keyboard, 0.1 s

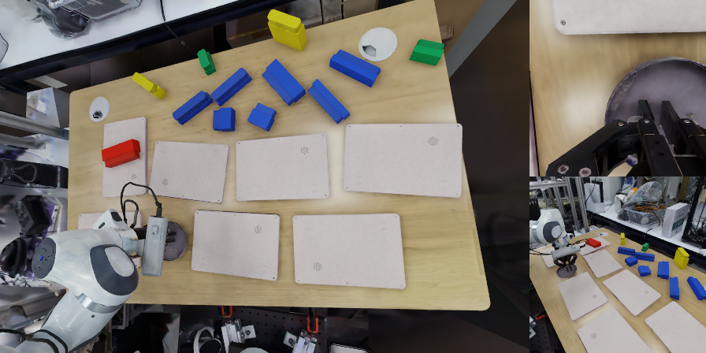R -492 678 -96, 2 100 -2, -10 -1 -100, 15. Camera 700, -28 95 11, 96 28 0

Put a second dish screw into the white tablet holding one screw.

> f1
